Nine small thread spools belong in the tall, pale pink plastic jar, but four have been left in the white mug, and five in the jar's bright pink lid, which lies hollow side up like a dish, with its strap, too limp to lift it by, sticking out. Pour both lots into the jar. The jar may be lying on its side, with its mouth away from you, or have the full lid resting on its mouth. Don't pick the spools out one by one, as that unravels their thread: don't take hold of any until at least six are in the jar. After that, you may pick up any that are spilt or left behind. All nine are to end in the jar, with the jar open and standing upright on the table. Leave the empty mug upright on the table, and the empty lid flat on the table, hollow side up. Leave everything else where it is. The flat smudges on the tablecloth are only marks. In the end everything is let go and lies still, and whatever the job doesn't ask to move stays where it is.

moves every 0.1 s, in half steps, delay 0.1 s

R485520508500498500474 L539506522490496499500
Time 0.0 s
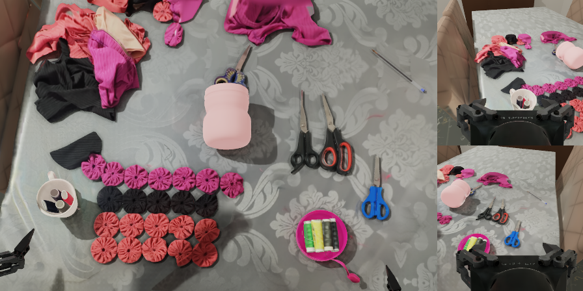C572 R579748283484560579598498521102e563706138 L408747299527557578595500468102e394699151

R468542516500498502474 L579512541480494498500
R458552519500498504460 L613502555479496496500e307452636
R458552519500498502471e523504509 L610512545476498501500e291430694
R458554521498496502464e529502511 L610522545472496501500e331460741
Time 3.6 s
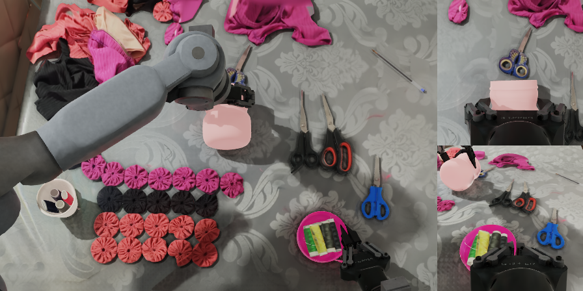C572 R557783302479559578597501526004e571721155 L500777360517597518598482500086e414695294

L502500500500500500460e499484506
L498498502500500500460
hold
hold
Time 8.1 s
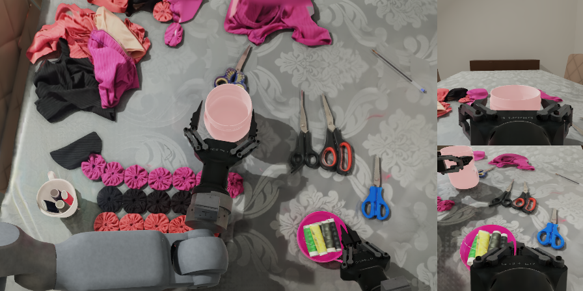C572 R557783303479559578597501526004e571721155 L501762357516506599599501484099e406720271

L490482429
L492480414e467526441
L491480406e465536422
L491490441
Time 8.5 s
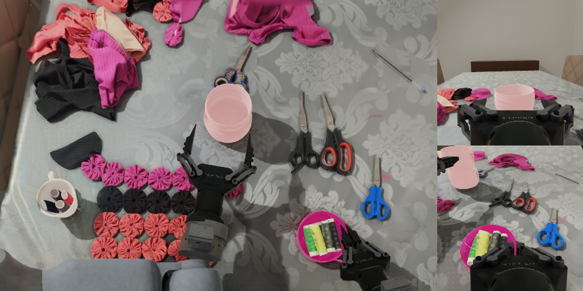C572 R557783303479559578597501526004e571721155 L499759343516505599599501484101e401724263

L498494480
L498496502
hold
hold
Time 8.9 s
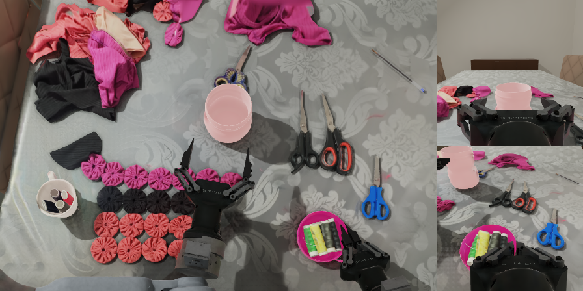C572 R557783303479559578597501526004e571721155 L498758338516506598599500484101e396725257

R498476500 L453494493488502501500
R498452500 L406492487476506505500
R490434519504494498497 L388482475476506505500e373438447
R480432535504488498497 L403480461480506500500e389440431
R465434559506478497496 L405496443482504498500
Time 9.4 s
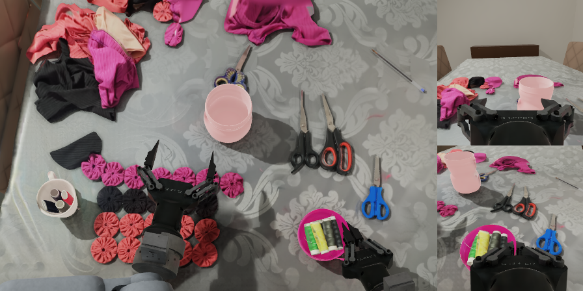C572 R556776304478561576596500527004e574721157 L480758335518521596598502481101e379715252

R453436576506470497497e581518591 L406498439488504499500
R448438585506466497497e592516612 L409504432488504501500
R450442585505466495497 L409508430486504502500
R450444585505466495497 L409508430486504502496e435404443
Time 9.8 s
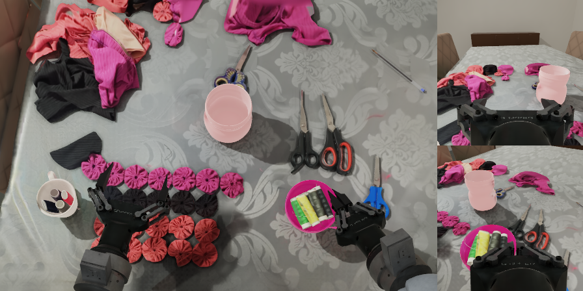C572 R547765317464560572589498546004e588724174 L459758323520530593598501479101e361699241

R450444585504466498497 L407510430488502501500e445398444
R450446586504466496497 L405512433490502501500
R452448586505466495497e551478643 L408514434490502501500
R450456586505466495497e541470642 L405524433490502503500
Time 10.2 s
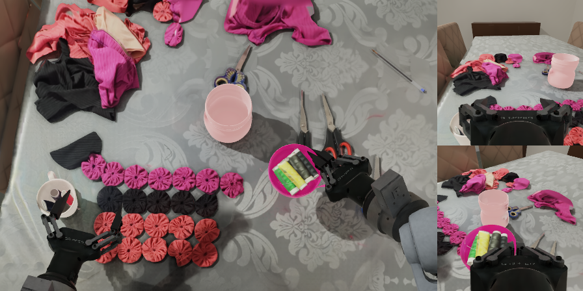C572 R536755334449559562575495566004e598725201 L440760310521537591597500477098e350678232

R452464588504466496497 L406528435490502503500
R448472589504466496497 L402534435490502503500
R449474593504466498497 L400536435490502503500
R445484593504464498497 L439526459494500503500
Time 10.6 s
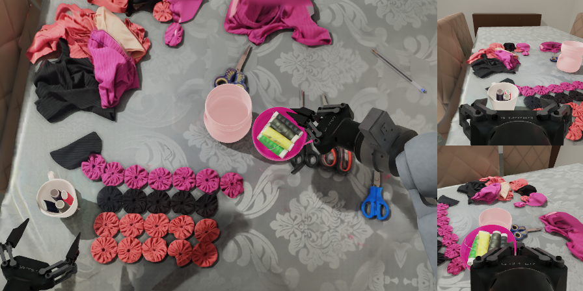C572 R526749350437560549556492582004e601719229 L421764297523542588597499476098e347661229

R447488595504464496497 L476512485
R445496595502464496497
R445498595502464496497
R445502595502466496497
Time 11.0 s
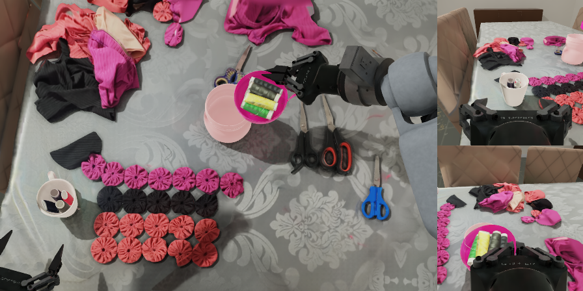C572 R515748368427561532532488594004e592711256 L416767294522544587597500476098e347657228

R447502595502466496497
R469500558500480498497
R493500523
R506504501
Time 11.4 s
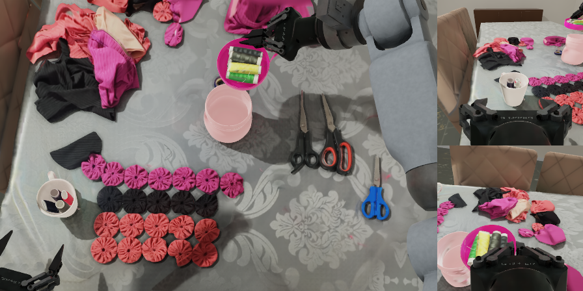C572 R506747382424562519514487598004e576700278 L416767294522544587597500476098e347657228

hold
R496496498
R496496498
R496498498
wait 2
R492498497515498494497 L507516527
R485496496531496488497 L517532554
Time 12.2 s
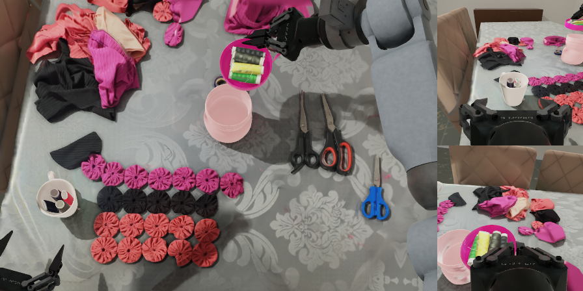C572 R507748382425562520514485598004e576700278 L416768294522544587597499476098e347659228

R485486490537494486497 L519532574
R487474489539492485497 L514532571502502502500
R488468487539492485497 L509526561502502502489
R490472485539494485497 L506522554502500500489
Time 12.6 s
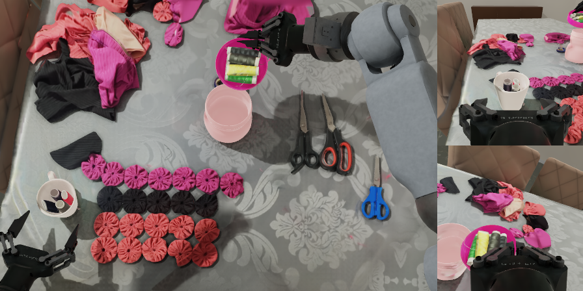C572 R504745382430563534508460591004e583705270 L420775306523544587597499475096e348667229

R488474483539494487497 L504512532502500500460
R487474479537494488497 L500502514502500502460
R487476477537494488497 L496500504500500502460
R487476475537494488497 L498500504500500500460
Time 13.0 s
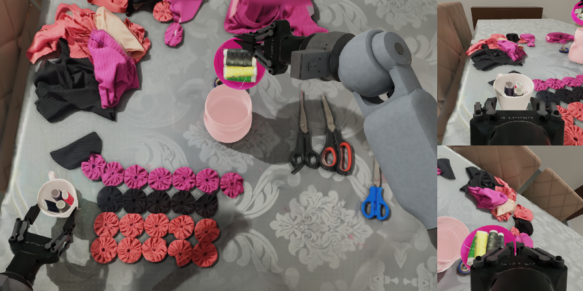C572 R503739380435559548500436577004e590708263 L421777311523544587597499475063e348671230

R485480474537494488497 L498500504500500500460
R485482474539494487497 L498500502500500500460
R486486469539494487497
R486490467537494488497
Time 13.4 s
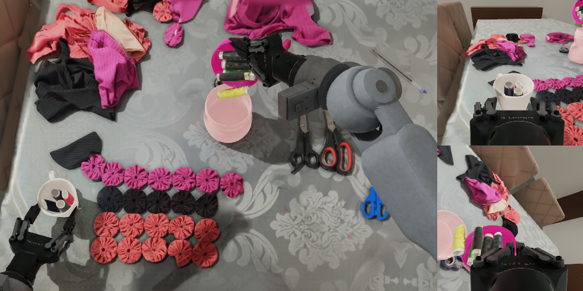C572 R500735376438549561490418556004e596710255 L421777311523544587597499475063e348671230

R486492465537494490497
R486494465537494490497
R488500463535494490497
R488500463537494490497e509520455
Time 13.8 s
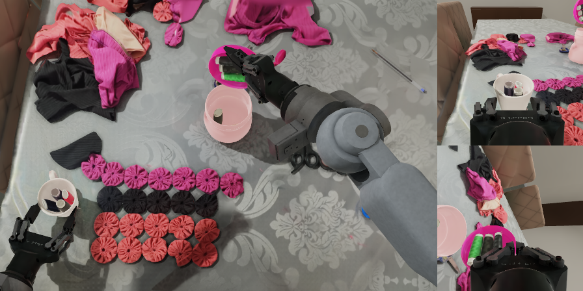C572 R498733370439536571481407531004e600713246 L421777311523544587597499475063e348671230

R490504465537496490497e507520453 Le499502490
R490504463535496492497 Le499502488
R492506465535496492497
R492512463537494492497
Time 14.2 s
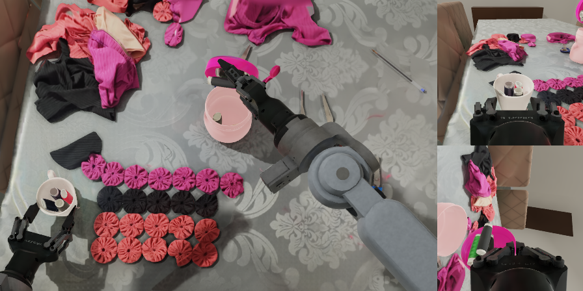C572 R496732364439520577474404504004e602716238 L421777311522544587597499475063e348671229

R492516465537494492497
R496522466535496492497
R498524468535498492497
R498528468535496492497
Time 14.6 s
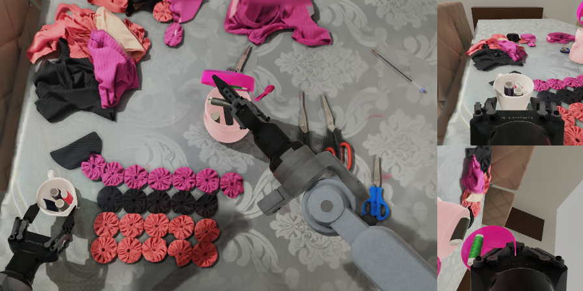C572 R494733357436501577469408475003e602718233 L421777311522544587597499475063e348671229

R496528470535496492497
R499530472538496494497
R500522484522498495497e482520488
R504520498
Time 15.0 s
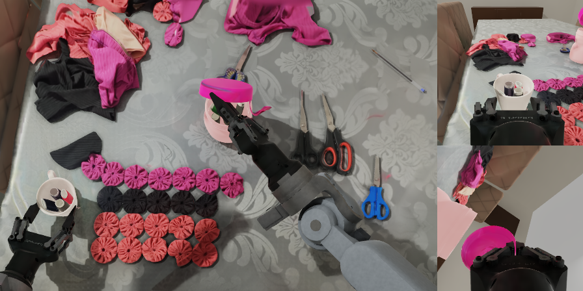C572 R492737350434485573466419452003e600721230 L421777311523544587597499475063e348672229

R504498504
hold
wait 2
R513468490486508518497 L500474502
R524436481472516534497 L502448502
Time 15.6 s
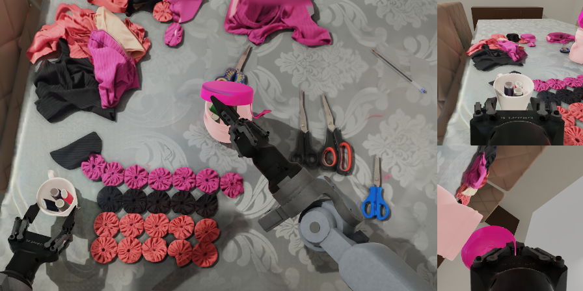C572 R494737350435485575466418454003e599722228 L421776311523544587597499475063e348671229

R530432464468516540497 L518434518505510505490
R537444459469516542497 L538436532507518509490
R551478454468518540497 L559440553510528515490
R554494449468518540497 L574444566511538521490
